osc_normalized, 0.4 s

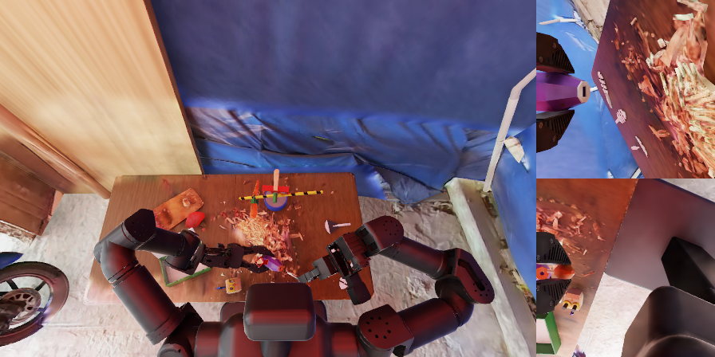R 171 -100 289, -16 43 -89, -35 82 46, 17. L 259 16 152, -7 -90 -44, 87 -27 41, 44. Camera 64 8 1268, 45 1 -90, -1 -100 -1

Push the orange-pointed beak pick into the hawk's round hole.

[0.027, 0.044, -0.040, 0.002, 0.020, -0.002, 1.00, -0.001, -0.002, 0.002, 0.000, 0.000, 0.000, 1.00]
